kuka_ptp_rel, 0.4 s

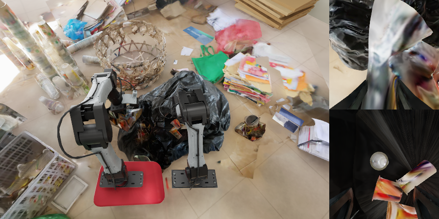R joints 9 128 53 9 13 47, 403 -141 139, 43 -15 -89, -61 -77 -17, 77. L joints 6 104 81 -68 9 91, 331 178 340, 1 -17 -99, -100 -9 1, 36. Camera -110 -32 1089, 51 0 -86, -1 -100 0

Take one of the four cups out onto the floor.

R: PTP_REL {A1 -1.35, A2 13.24, A3 4.12, A4 15.30, A5 -0.36, A6 -3.60}
R: GRIP(65.0)
L: GRIP(28.8)
